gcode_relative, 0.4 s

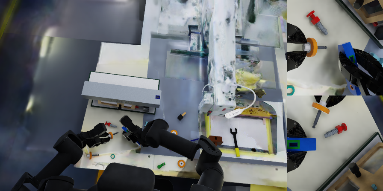R 381 68 51, 31 39 -87, 78 -63 0, 26. L 332 182 52, 28 -43 -86, -83 -55 1, 16. Camera 62 -41 1441, 37 2 -93, 9 -100 1

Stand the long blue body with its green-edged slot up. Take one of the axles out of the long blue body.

T1 G91 G1 X-49.2 Y-11.3 Z-0.9 A-0.3 B-0.4 C29.2 S0.0
T2 G91 G1 X2.5 Y5.1 Z-20.0 A2.3 B1.1 C1.2 S0.0
